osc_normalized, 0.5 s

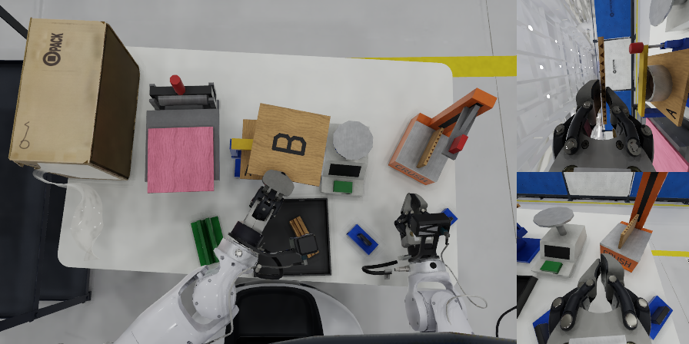R 380 -308 103, 98 4 -20, 4 -100 -1, 0. L 412 -6 255, 85 -53 -2, 1 6 -100, 7. Camera 300 40 983, 17 0 -99, -3 -100 0

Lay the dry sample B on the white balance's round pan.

[0.000, 0.000, 0.000, 0.000, 0.000, 0.000, 1.00, -0.019, -0.392, -0.060, 0.090, 0.062, -0.144, 0.99]
